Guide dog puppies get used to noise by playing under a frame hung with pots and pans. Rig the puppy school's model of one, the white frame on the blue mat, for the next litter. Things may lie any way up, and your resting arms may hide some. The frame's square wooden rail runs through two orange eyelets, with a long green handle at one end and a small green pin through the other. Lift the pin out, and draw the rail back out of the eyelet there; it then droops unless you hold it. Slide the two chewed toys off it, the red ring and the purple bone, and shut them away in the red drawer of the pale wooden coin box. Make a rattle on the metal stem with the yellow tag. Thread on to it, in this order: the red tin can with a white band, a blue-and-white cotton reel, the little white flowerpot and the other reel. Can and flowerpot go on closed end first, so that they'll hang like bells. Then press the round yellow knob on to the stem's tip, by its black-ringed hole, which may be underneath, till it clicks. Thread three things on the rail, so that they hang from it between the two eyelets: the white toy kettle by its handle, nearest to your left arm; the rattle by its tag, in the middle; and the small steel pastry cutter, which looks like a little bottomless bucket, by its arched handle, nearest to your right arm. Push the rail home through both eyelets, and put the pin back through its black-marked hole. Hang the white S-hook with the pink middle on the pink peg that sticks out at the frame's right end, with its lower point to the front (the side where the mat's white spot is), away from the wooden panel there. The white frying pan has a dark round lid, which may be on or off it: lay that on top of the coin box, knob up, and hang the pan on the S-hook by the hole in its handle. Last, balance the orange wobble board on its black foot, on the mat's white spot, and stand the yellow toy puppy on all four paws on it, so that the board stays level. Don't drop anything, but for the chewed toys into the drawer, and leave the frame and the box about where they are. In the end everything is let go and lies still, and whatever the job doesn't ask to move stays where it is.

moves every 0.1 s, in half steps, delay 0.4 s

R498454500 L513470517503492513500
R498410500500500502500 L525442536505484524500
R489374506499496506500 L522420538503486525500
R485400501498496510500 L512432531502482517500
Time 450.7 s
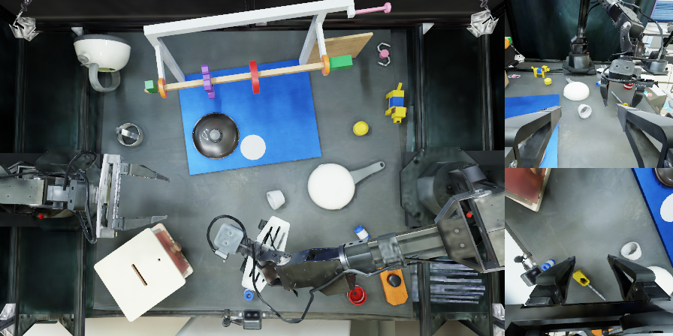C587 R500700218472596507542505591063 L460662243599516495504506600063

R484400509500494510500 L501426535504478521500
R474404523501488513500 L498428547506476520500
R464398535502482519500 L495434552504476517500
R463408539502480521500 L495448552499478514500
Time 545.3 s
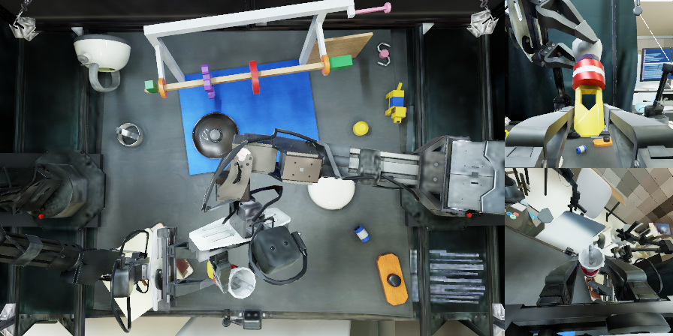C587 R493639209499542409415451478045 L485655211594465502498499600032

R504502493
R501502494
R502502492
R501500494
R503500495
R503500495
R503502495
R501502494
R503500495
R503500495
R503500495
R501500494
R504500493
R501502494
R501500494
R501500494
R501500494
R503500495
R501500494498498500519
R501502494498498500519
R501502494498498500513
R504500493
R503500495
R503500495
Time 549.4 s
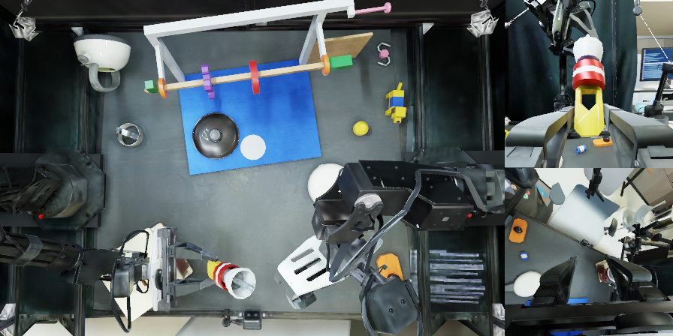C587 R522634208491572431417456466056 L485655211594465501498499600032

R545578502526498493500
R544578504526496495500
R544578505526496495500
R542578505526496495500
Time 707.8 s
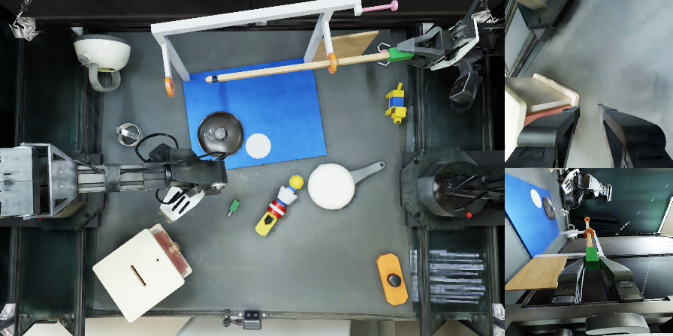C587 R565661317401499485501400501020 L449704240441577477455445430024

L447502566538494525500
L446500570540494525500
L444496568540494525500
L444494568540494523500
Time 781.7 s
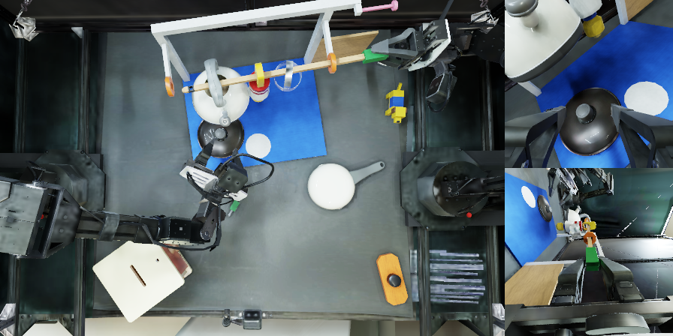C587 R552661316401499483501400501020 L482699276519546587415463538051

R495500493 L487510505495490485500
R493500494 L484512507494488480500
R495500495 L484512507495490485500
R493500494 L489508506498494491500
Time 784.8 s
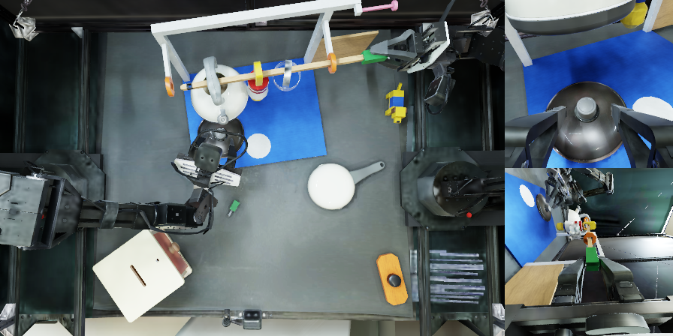C587 R552661315401498486502400501020 L479707282521550584403499525051

R492498490 L500526510
R492500490 L499522506
R492498490 L500516502
R492498490 L498514502
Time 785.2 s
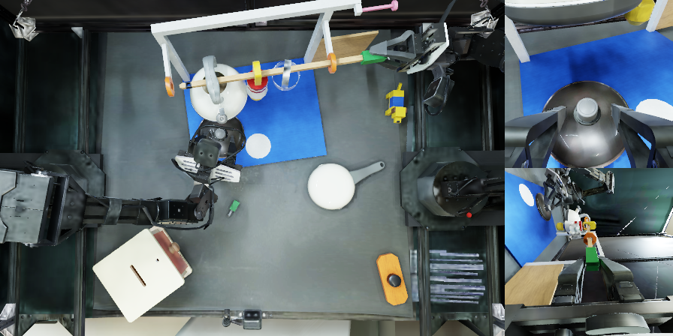C587 R552661315401499486501400501020 L479710284521550584403501524051

R492498490 L498514502
R492500490 L498512500
R492498490 L498514500
R492498490 L498514502
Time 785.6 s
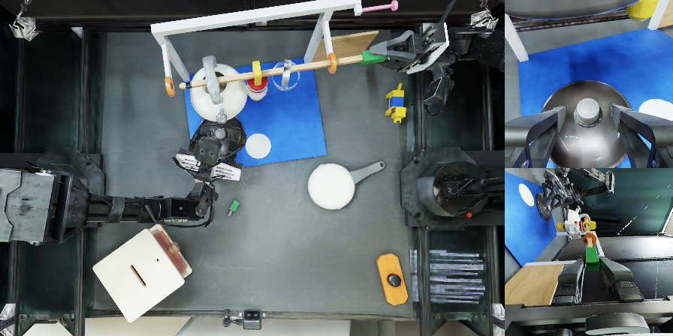C587 R552661315401499487501400501020 L479711284521550584403501524051

R492498490 L498512500
R492500490 L498514502
R492498490 L500512500
R492500490 L500512500
R492498490 L498514502
R492500490 L498514500
R492500490 L498512500
R492500490 L498514500
R492500490 L500512500
R492500490 L498514502
R492498490 L500514500
R492500490 L498512500
R492498490 L498512500
R490500490 L498512500
R486500489 L500512500
R480498487 L498512500
R480498487 L498512500
R480498487 L498512502
R482498490 L498512500
R480500489 L498512502
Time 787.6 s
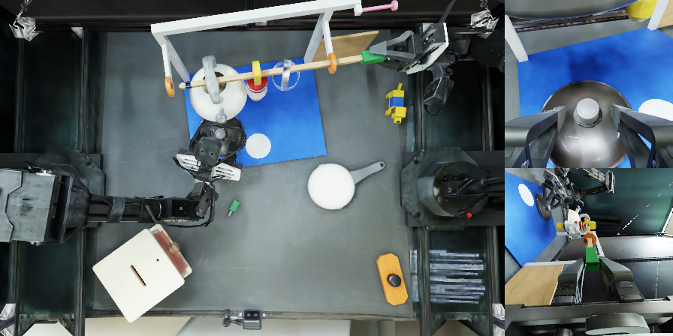C587 R551661315401499486501400501020 L479711284521550584403500524051

R480500487 L498512500
R480500487 L498512500
R480498489 L498510500
R478500487 L498510500
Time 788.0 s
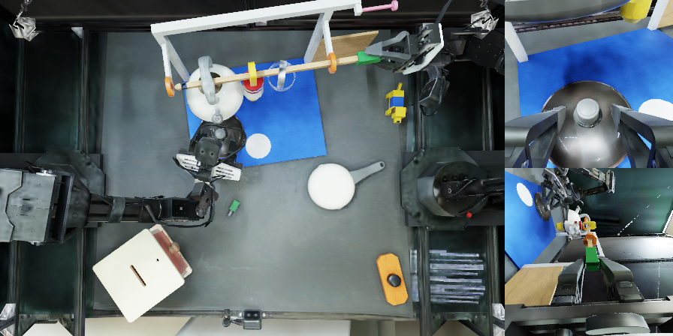C587 R549661315401499486501400501020 L479711285521550584403500524051

R500500500500500500490 L498512500
R500500500 L498512500
R500498500 L498510500
L498510500
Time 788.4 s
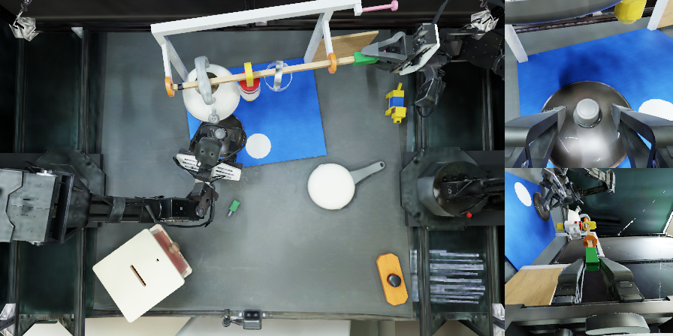C587 R547661314401499487501400501020 L479711285521550584403500524051

R496496501 L498510500
R488496497 L498510500
R486498497 L498510500
R482498498 L498510500
R476496497 L498512500
R500500500 L498512500
R500500500 L498510500
L498512500
L498512500
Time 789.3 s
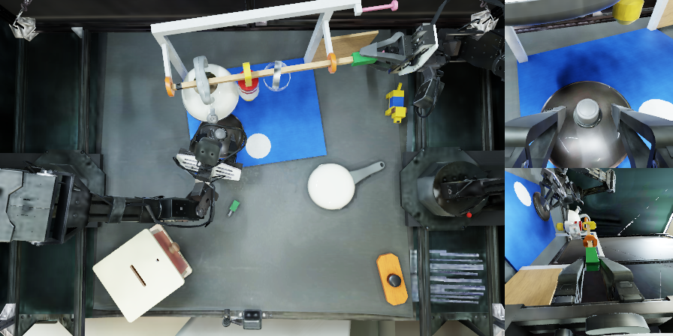C587 R546661314401499487501400501020 L479711285521549584403500524051

L498510498
R500494498 L498512500
R500486500502500500490 L498510500
R494488499 L498512500
R490486498 L498510498
R486486497 L498512500
R480486496 L498510500
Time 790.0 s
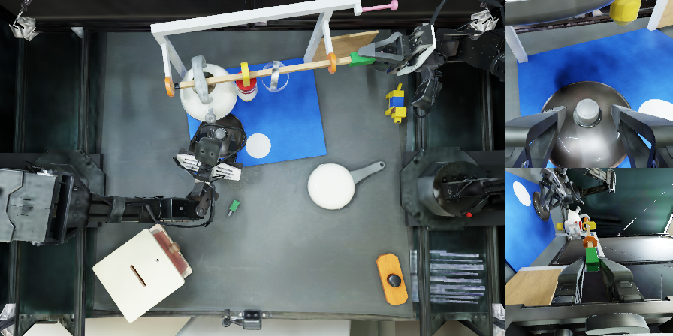C587 R546661314401499487501400501020 L479711285521549584403500524051

R480486496 L498512500
R480486496 L498510500
R480486496 L498512500
R482486496 L498510500
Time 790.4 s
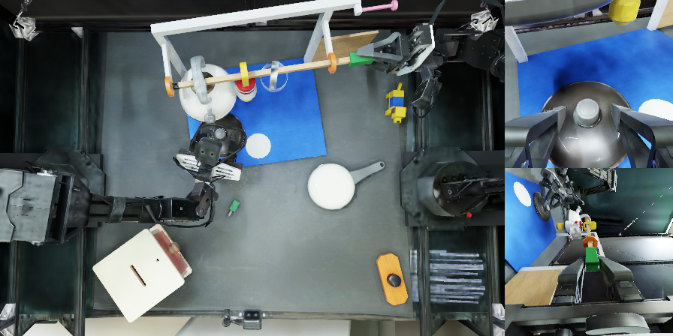C587 R545661314401500487500400501020 L479711285521549584403500524051

R480486496 L498510500
R480486496 L498510500
R480486496 L498510500
R482486496 L498510500
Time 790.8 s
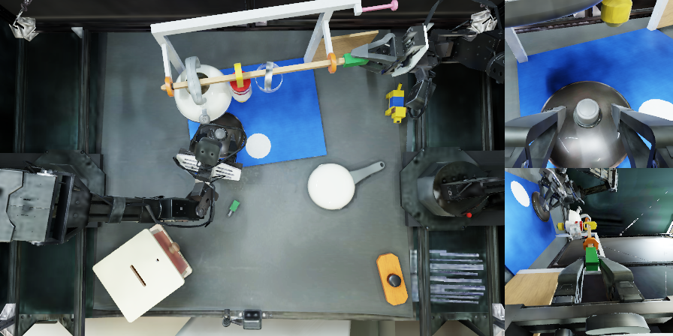C587 R542661314401500487499400501020 L479711285521549584403500524051

R480488496 L498512500
R480488496 L498510500
R481488494 L498510500
R487488495 L498510500
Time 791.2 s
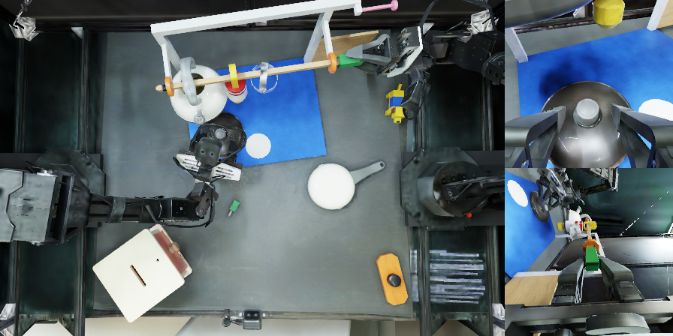C587 R540661313401500487499400501020 L479711285521549584403500524051

R491488496 L498512500
R491488496 L498512500
R491488496 L498510500
R490488498 L498510500
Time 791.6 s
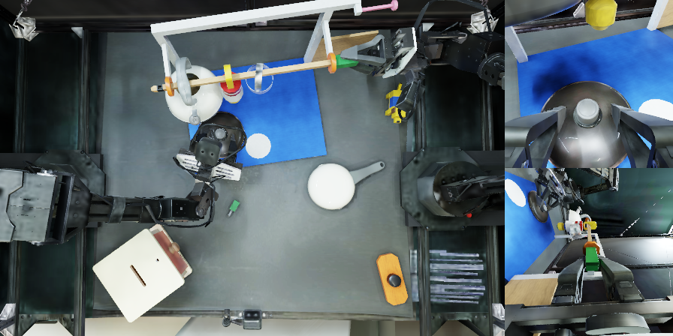C587 R538661313401501487499400501020 L479711285521549584403500524051

R491488496 L498512500
R491488496 L498512500
R491488496 L498512500
R491488496 L498510500
R491488496 L498510500
R491488496 L498510500
R493488496 L498512500
R491488496 L498510500
R498488500 L498504500
R504488501501500504490 L498500500
R504486501501500504524 L498500500500500502461
R504488501502500502524 L498502500500500502461
R502488498502498502516 L498502500500500500474
R502488500 L498504498498500502488
R502486502 L499504496498500502488
R502486502 L498502498498500500489
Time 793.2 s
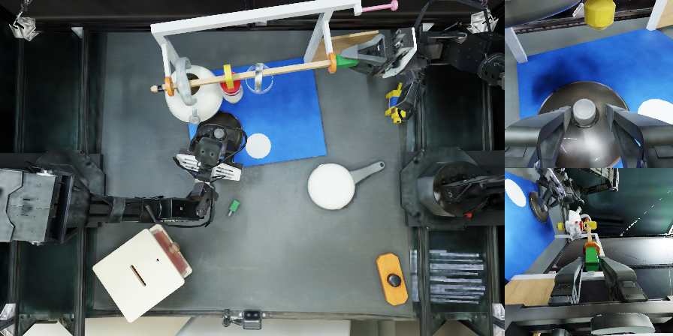C587 R538661313401501487499400501041 L479710285521549585403500524024

R502486502 L498502498
R530486504 L500488490
R559488509 L498476479
R555492490504492501500 L493464458
R536496467507484497500 L490452434500504500490
R514494464509484498500 L494462443
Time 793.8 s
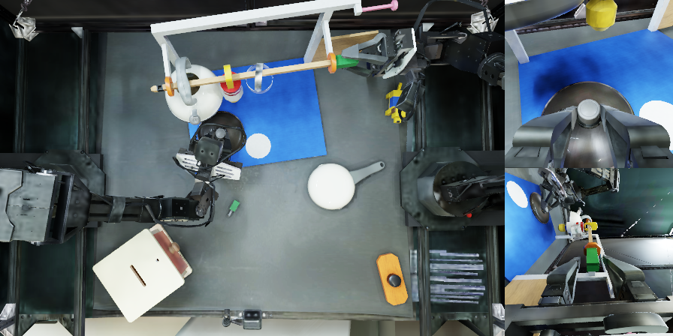C587 R539661312401501486498400501042 L479710285520549585403500524024

R495496456511480496500 L485458448498506500490
R479498446513476495500 L472452449498508500490
R472498439515472495500 L468448448498508498490
R472498439515472495500 L468446440497512497490
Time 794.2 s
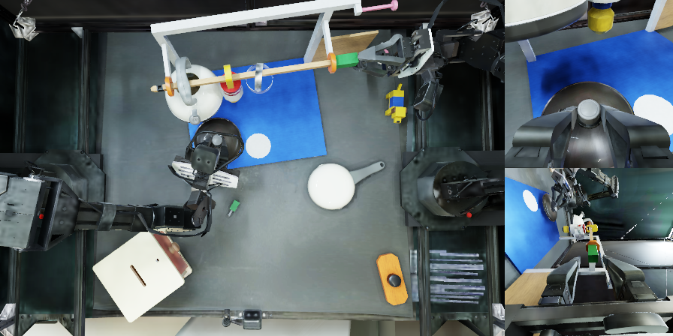C587 R546662310402504480496400499042 L477705277521550584403499524024

R475498445515474495500 L464446441496514499490
R477498448517474496500 L462446440496516499490
R483494464513480499500 L473462457498512500490
R485494464513480499500 L475464456500512500490
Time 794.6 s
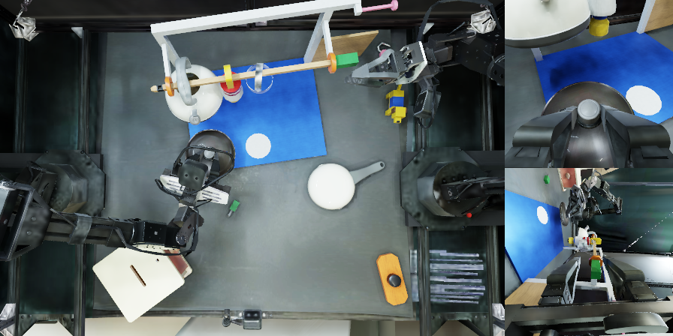C587 R543664301406511467491401492042 L472697269524551582404501528024

R486496462515480499500 L473460447500512498490
R484498453517476498500 L469454434500516498490
R487494464515480499500 L477466448502514500490
R486494468514482501500 L479470448502512500490
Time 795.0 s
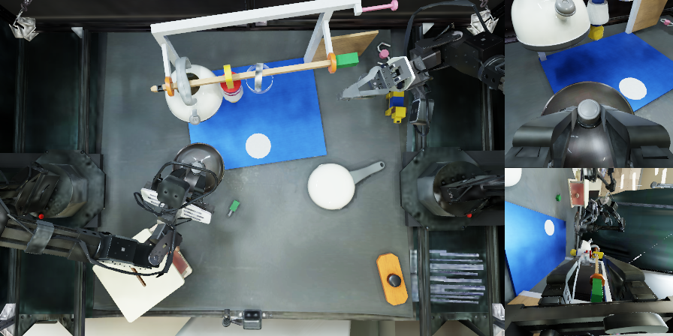C587 R540666293412517457488402485042 L467690261530552580406502534024

R487494466516480501500 L478468440502512500490
R486496460516476500500 L477462427500516500490
R488494469515480499500 L485468437500514500490
R488494469515480499500 L485472435500512498490
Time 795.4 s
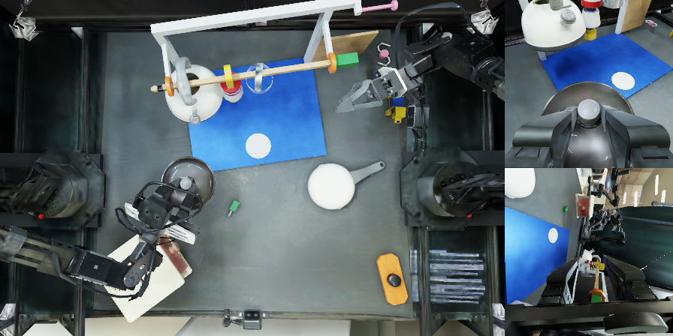C587 R538668287418523448487404477042 L463683251536552577409503541024

R486496468516478501500 L481474428500512500490
R485498464518476502500 L473476416500514500490
R489496473514482501500 L480480434500512500490
R489496475514482501500 L477486438502512500490
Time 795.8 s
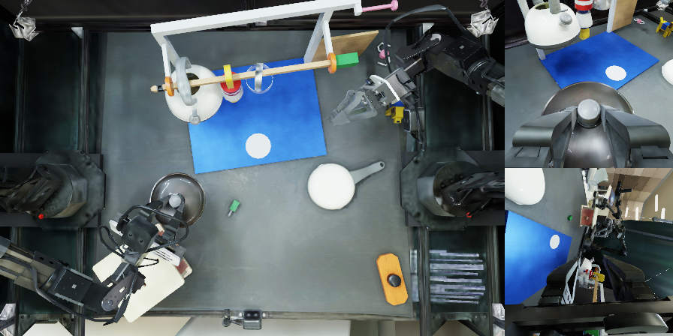C587 R536670281425530441487406468042 L459679242541551575412502547024

R489496473518480502500 L472490432502512502490
R487498466520476502500 L465492419503514503490
R489496475514480503500 L473496435502510502490
R488494479516480503500 L471496436502512502490
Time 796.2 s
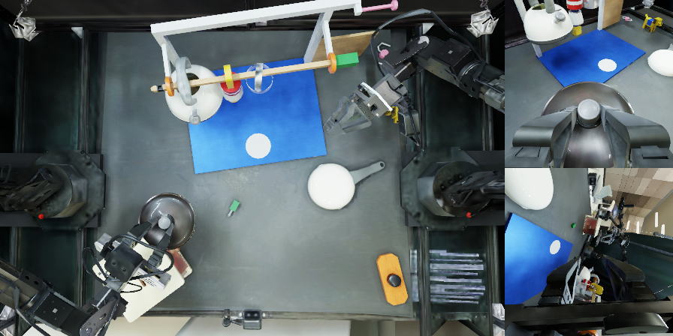C587 R535672276433536435489409460042 L454676231546551573415501553024

R487500477516480501500 L465498433502512500490
R486502472518476502500 L457500423502514500490
R488500479514482503500 L469500436500512500490
R488500479514480503500 L466504439500512500490
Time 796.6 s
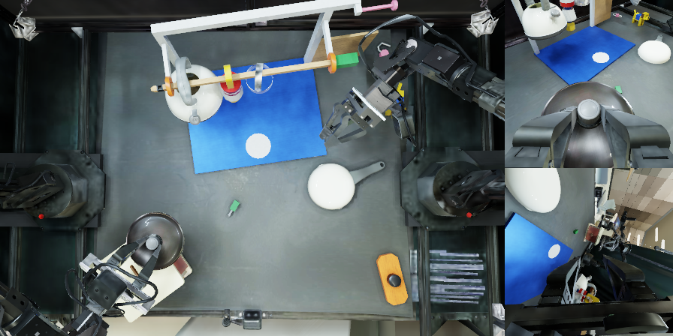C587 R533673272441543432494413451042 L449675220550551570419499558024

R484502478516478503500 L461510434500512498490
R481504473518474502500 L455512425498516498490
R478506471522470503500 L469534446500512500490
R476508470526466504500 L481554473
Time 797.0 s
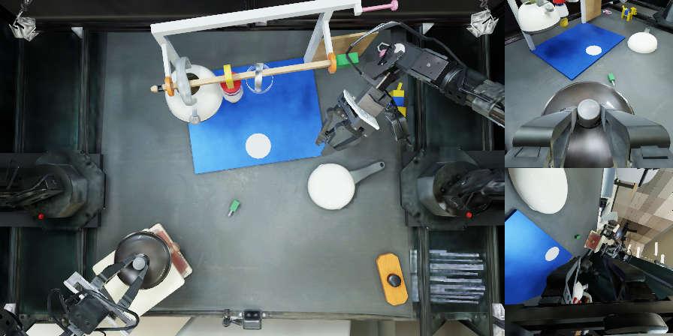C587 R532675268449550430499418443042 L443675210554550567423498564024

R470508469529464506500 L494542489
R465510472531464507500 L497524495
R463510473531464509500 L497510497
R461510473531464509500 L498506500
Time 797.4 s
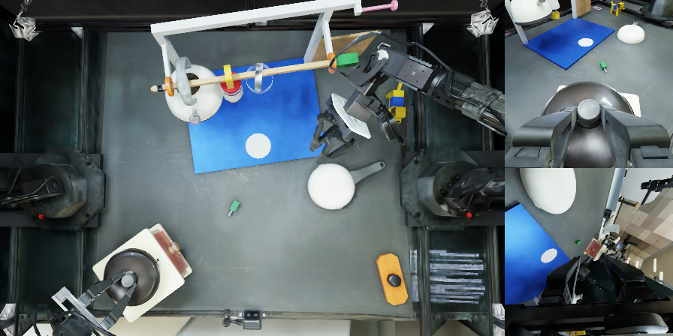C587 R529678264461559430508426433042 L437680201559550563427499569024

R458510475531464509500 L497504497
R455510474530464511500 L497504497
R451510473530464511500 L498504500
R448510474530464513500 L497504497
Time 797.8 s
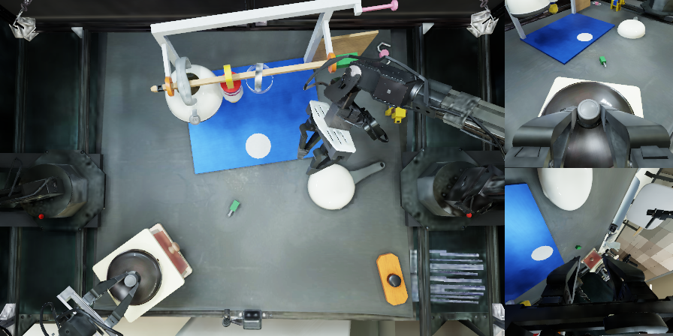C587 R523682259473571435525440424042 L437682201559550563427499569024

R444514474530464513500 L497504497
R442514473532464515500 L497504497
R439516472532462515500 L497504497
R437518470530462515500 L497504497
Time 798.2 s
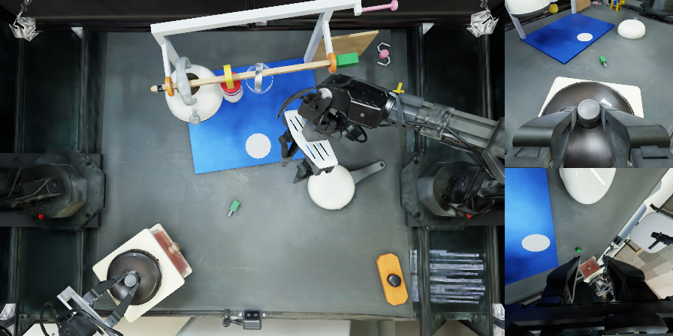C587 R516686255483581445543456421042 L437682201559550563427499569024

R435522469530462515500
R433524469530464515500
R437526468528464514500
R443524471524468513500
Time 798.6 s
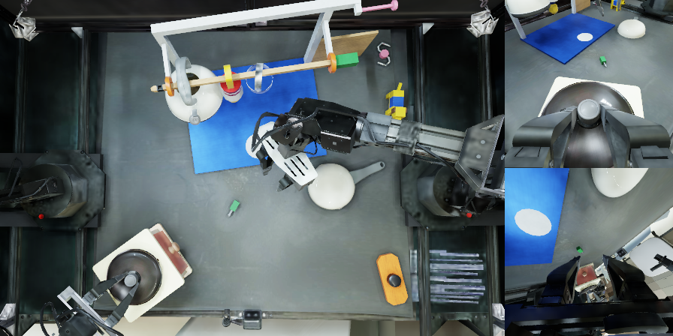C587 R506691251488590457561473426042 L437683201559550563427499569024

R452516475520474513500
R461510481516478510500
R468506485512482509500
R472502488510484508500
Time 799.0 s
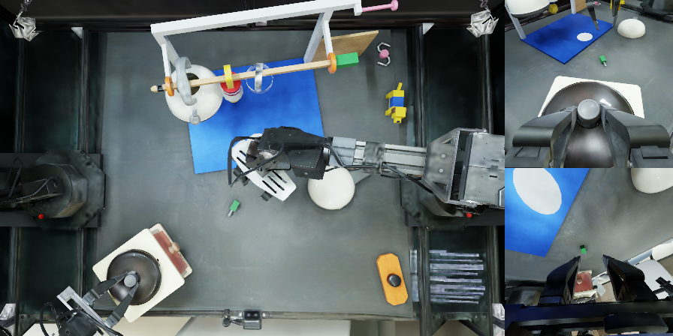C587 R497699246490595470576488436042 L437683201559550563428499569024

R476498487508486508500
R478494489508488508500
R480492489507488508500
R482490490507488506500
